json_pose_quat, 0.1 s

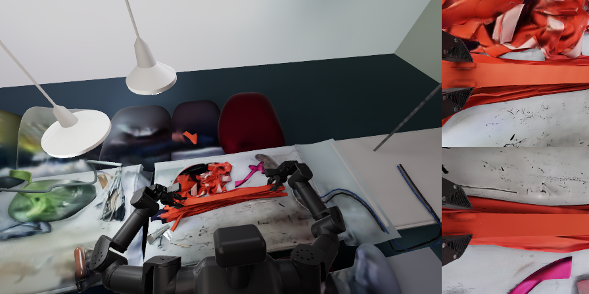R 519 -287 79, -4 27 -96, 99 16 0, 36. L 427 280 87, 7 -46 -88, -99 -16 0, 37. Camera -41 45 1209, 62 -2 -78, -4 -100 -1
{"right": {"position": [0.519, -0.287, 0.079], "rotation": [0.104, -0.643, -0.753, -0.090], "gripper": 0.036}, "left": {"position": [0.427, 0.280, 0.087], "rotation": [0.158, 0.739, -0.630, 0.183], "gripper": 0.037}}

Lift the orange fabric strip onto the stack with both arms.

{"right": {"position": [0.521, -0.286, 0.058], "rotation": [0.103, -0.643, -0.753, -0.089], "gripper": 0.020}, "left": {"position": [0.430, 0.281, 0.066], "rotation": [0.158, 0.737, -0.632, 0.183], "gripper": 0.020}}
